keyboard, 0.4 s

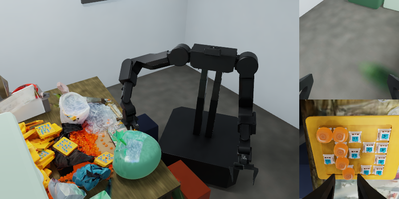R -128 1175 1358, 2 100 3, -84 3 -54, 29. L 493 1144 905, -18 55 -82, -94 15 31, 99. Base. Camera 1222, 0 56 83, 100 0 0

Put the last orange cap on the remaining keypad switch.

R> a30 r17 s38 k1 e12 j1
